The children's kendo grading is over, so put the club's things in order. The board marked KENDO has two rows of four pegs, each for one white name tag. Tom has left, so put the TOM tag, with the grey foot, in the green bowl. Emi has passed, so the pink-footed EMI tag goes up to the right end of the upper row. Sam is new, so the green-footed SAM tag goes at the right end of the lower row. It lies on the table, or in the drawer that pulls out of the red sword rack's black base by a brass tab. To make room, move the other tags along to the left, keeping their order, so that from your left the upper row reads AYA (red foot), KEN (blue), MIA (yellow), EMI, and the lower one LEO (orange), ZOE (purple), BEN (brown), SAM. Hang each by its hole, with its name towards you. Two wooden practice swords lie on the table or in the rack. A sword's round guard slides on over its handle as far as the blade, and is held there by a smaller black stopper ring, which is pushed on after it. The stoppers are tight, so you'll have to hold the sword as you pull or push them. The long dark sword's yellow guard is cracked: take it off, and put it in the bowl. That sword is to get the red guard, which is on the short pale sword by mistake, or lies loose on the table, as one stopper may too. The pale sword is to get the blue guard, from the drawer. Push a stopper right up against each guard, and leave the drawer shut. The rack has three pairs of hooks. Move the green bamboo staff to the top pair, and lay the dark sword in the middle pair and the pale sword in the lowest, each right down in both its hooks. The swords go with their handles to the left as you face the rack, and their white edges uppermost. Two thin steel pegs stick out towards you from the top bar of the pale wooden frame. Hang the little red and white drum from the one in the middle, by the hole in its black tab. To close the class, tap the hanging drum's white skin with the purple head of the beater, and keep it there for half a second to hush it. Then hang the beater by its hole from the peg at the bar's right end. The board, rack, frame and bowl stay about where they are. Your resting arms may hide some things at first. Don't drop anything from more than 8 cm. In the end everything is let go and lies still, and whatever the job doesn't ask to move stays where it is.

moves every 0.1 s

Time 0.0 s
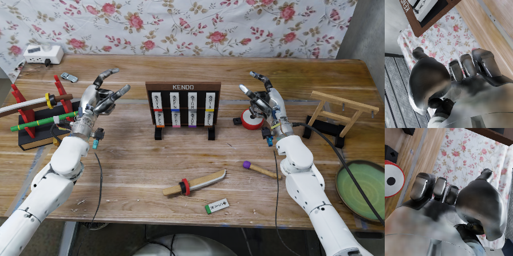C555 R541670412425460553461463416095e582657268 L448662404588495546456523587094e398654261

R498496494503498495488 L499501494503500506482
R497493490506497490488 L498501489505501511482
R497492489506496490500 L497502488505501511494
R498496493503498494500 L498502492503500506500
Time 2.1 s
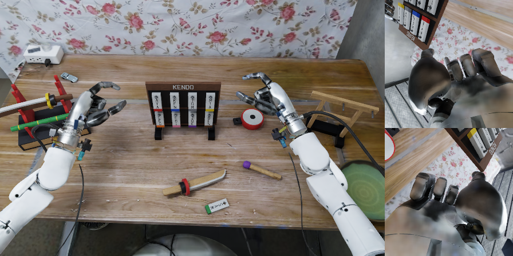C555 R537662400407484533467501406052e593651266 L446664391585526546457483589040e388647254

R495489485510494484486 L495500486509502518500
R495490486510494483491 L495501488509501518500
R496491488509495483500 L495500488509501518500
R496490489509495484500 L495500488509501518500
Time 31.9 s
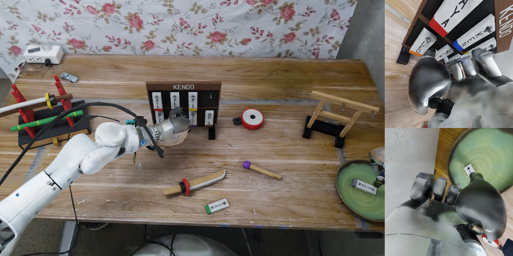C555 R635696345508600497465500406038e616627228 L486693394498536593600501501023e398645279

L502498501501500500489
L501498501501500499489
L501498501501500499489
L500499497
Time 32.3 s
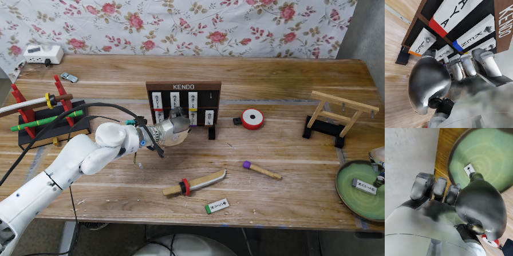C555 R635696345508600497465500406038e616627228 L486693394498536593600500501023e398646279

L499499494
L499499491
L499499490
L500499489
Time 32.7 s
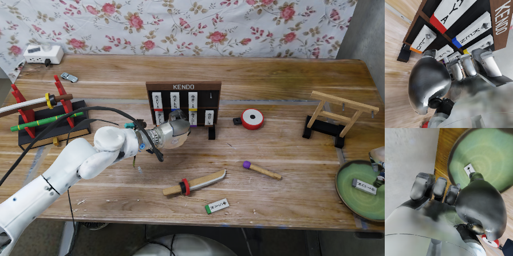C555 R635696345508600497465500406038e616627228 L486692391499535594600500501023e397646277

L499500490
L498500492
L497501493
L497501493
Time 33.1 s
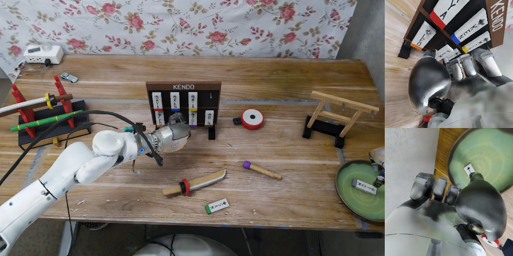C555 R635696345508600497465500406038e616627228 L486692388499535594600500501023e396646275

L498501492
L498501495
L498501498
L498501500
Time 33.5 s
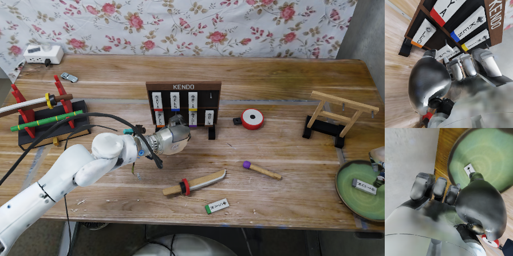C555 R635696345508600497465500406038e616627228 L486692386499535594600500501023e395646274

L498501500
L498501500
hold
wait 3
L508492493
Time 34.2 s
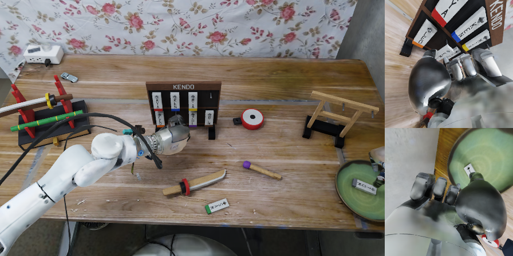C555 R635696345508600497465500406039e616627228 L486692386499535594600500501023e395646273

L515483486
L522477483499501500490
L523476485
L526474491
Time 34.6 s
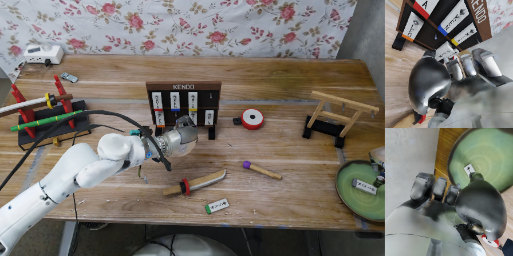C555 R635696345508600497465500406039e616627228 L492686380498537593600501502023e395646274

L528472495
L529474502
L530475508
L530477512
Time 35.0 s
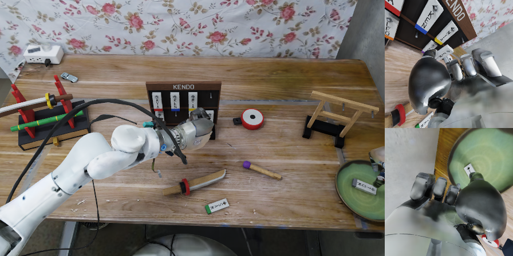C555 R635696345508600497465500406039e616627228 L503676381498537593600501502023e403647281

L529479515500500499490
L529479515
L529479515
L520486509e514492518
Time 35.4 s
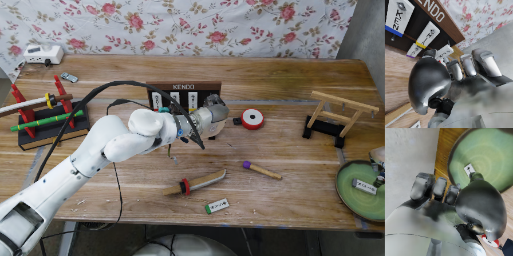C555 R635696345508600497465500406039e616627228 L512669387498537593600500502023e411646289

L509493504e505494510
hold
hold
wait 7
L500502501499500498490
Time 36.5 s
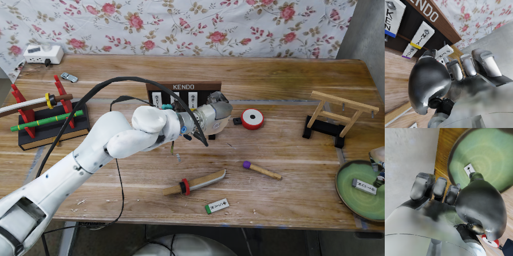C555 R635696345508600497465500406039e616627228 L513668388498537593600500502023e412645291

L500503503499501496490
L499505504499501496490
L497506504499500496490
L498504504499500497490
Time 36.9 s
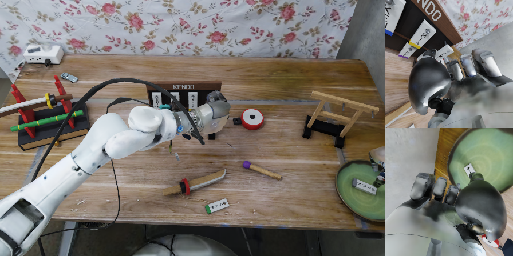C555 R635696345508600497465500406039e616627228 L514670389502538593600494500023e411645290

L498503505
L499501506
L500499506
L501499505
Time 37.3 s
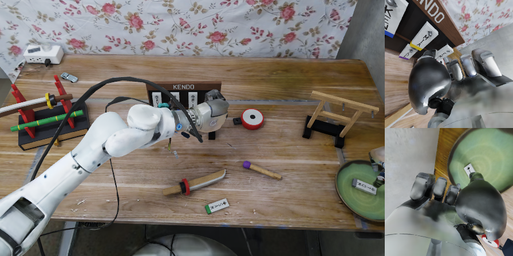C555 R635696345508600497465500406039e616627228 L513671391502538592600494500023e411645290

L500500505
L501500503
hold
hold
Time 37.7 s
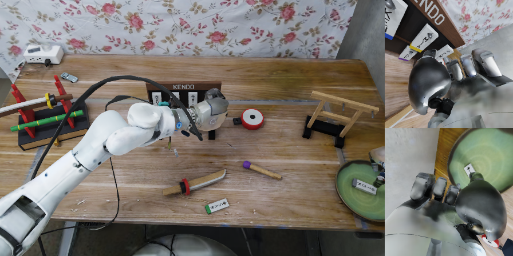C555 R635696345508600497465500406039e616627228 L513671392502538592600494500023e411645290

hold
L501500502
L500500505
L500500506
L500500506
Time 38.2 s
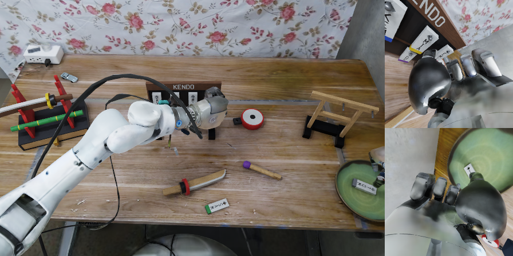C555 R635696345508600497465500406039e616627228 L513671393502538592600494500023e412644291

L501500503
hold
hold
hold
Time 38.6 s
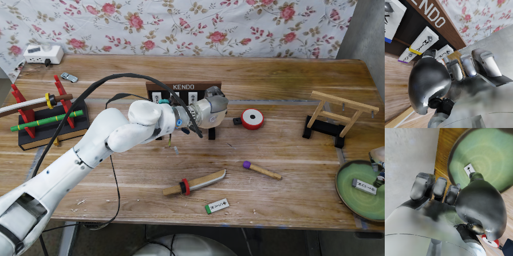C555 R635696345508600497465500406039e616627228 L513671394502538592600494500023e412644292

L501499500500500500518
L500500500500500500518
L500500500500500500512
hold
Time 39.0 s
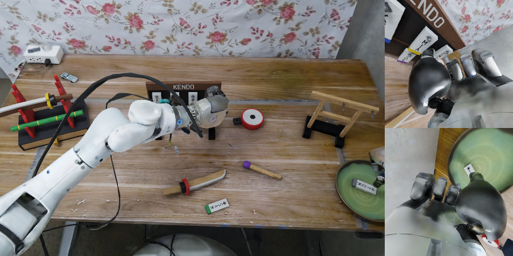C555 R635696345508600497465500406039e616627228 L513671394502538592600494500034e412644292

hold
hold
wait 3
L500499487
L499497474
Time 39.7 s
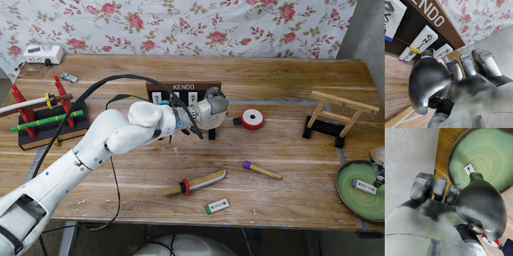C555 R635696345508600497465500406039e616627228 L513671393502538592600494501035e412644291

L496504471
L490513477500500501500
L483524490500499503500
L481528499
